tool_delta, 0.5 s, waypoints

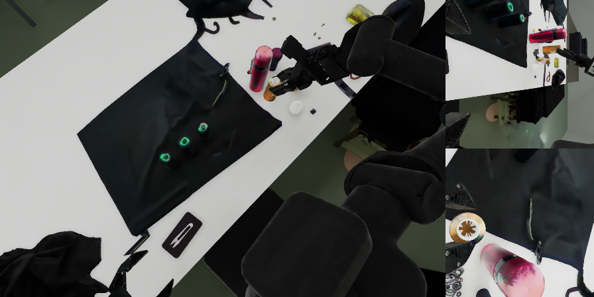R 190 782 449, -45 87 21, 43 1 90, 44. L -166 741 -129, 63 41 66, 73 0 -69, 100. Camera 994, 0 97 26, 100 0 0

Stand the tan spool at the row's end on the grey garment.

R601374578503500495456 L500500500500500500499
